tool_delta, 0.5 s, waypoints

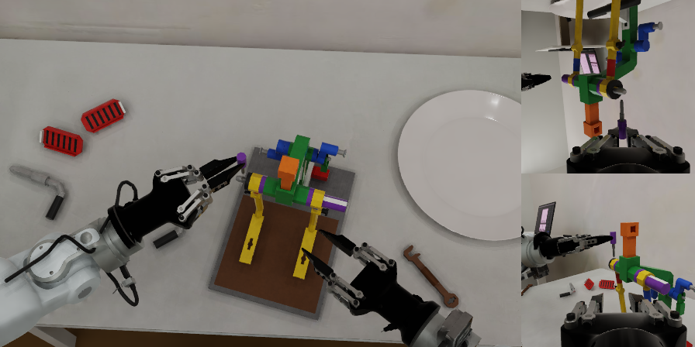R 82 870 287, -72 17 67, 68 1 73, 39. L -34 804 386, 87 -17 47, -48 0 88, 12. Camera 1092, 0 91 42, 100 0 0

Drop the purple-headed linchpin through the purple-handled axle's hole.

R500500500500500500501 L503497499501502500488
